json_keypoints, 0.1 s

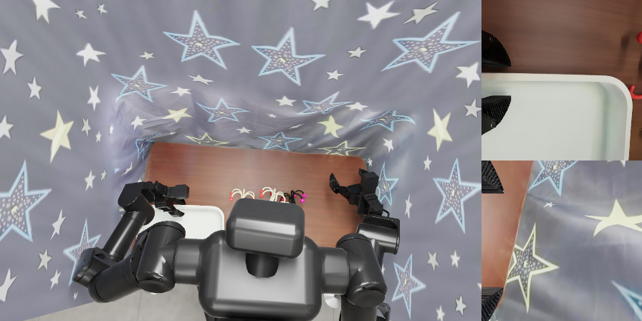R 372 -345 200, 79 19 -58, 23 -97 0, 105. L 209 310 45, -12 -35 -93, -99 -5 15, 36. Camera 3 49 1396, 31 1 -95, 6 -100 1
{"right": {"points": [277.3, -367.8, 270.3, 357.5, -284.1, 200.4, 386.8, -405.8, 200.4]}, "left": {"points": [223.5, 351.7, 157.0, 181.6, 308.2, 49.5, 236.8, 311.0, 41.4]}}

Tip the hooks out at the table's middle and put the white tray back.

{"left": {"points": [228.1, 351.9, 196.0, 186.8, 309.0, 88.2, 242.3, 311.7, 80.4]}}
